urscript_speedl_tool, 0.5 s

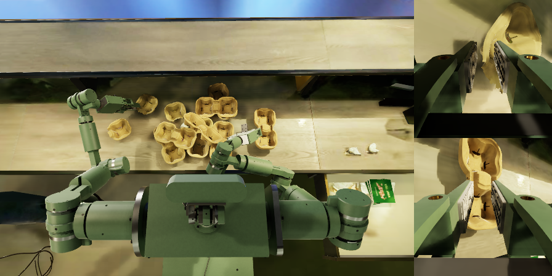R 220 1117 446, 48 73 48, 84 -54 -2, 20. L -381 1224 628, 49 80 35, 77 -58 26, 20. Camera 1270, -1 94 35, 100 1 0

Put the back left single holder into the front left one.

speedl(in_tool([0.000, 0.000, 0.000, 0.00, 0.00, 0.00]), a=5) # right
rq_move(188) # right
speedl(in_tool([0.000, 0.000, 0.000, 0.00, 0.00, 0.00]), a=5) # left
rq_move(249) # left
